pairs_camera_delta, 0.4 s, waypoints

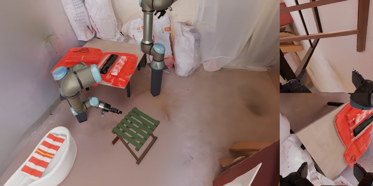R 181 -840 1646, -65 62 43, -52 6 -85, 87. L -183 190 1418, 87 39 29, -37 16 91, 88. Camera 1372, -1 -70 -72

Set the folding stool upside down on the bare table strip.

R: position x=+0 y=+0 z=+0 grip=+1 | L: position x=+43 y=+105 z=-14 rotation rx=-22.7 ry=+9.8 rz=+4.0
